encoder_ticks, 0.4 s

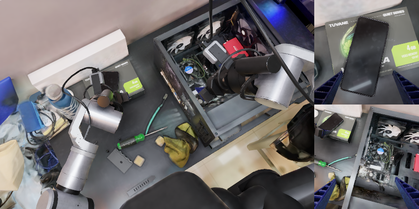R joints 46 -95 -69 -135 -96 65 -63, 341 -330 332, 54 13 -83, 24 -97 0, 103. L joints -62 10 -40 -64 27 68 53, 531 -51 90, 50 -22 -84, -30 -95 7, 91. Camera 140 -31 1095, 26 -15 -95, -51 -86 0
2572,966,1268,509,961,2784,1326,103,1337,2164,1589,1318,2352,2826,2654,91

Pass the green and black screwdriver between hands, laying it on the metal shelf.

2572,966,1268,509,961,2784,1326,103,1368,2123,1576,1190,2294,3024,2234,88
